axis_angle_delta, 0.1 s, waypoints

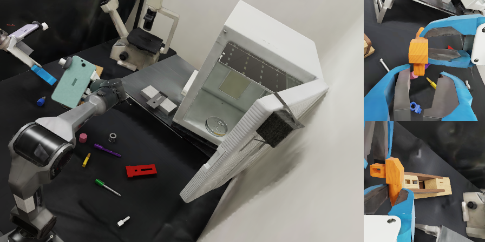R 386 -14 211, 34 74 -58, 71 20 67, 21. L 328 18 218, 52 -66 -54, -33 -74 58, 37. Camera -174 -509 867, 74 13 -66, 47 -80 37

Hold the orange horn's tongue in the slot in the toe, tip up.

right position: -0.1 0.0 0.1; rotation: -0.54 -0.75 0.39 0.5; gripper: 0.6
left position: 0.8 -0.4 -0.3; rotation: 0.37 -0.25 0.90 1.0; gripper: 3.8
